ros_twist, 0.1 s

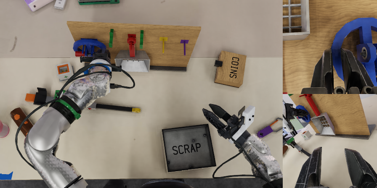R 279 -159 135, 72 69 -8, 57 -66 -49, 31. L 448 142 155, 80 0 -60, 3 100 4, 12. Camera 72 33 959, 29 0 -96, 0 -100 0

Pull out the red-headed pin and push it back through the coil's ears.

right_twist: {linear: {x: 0.000, y: 0.000, z: 0.000}, angular: {x: 0.00, y: 0.00, z: 0.00}}
right_gripper: {position: 0.032}
left_twist: {linear: {x: 0.000, y: 0.004, z: -0.001}, angular: {x: -0.03, y: 0.01, z: -0.01}}
left_gripper: {position: 0.025}
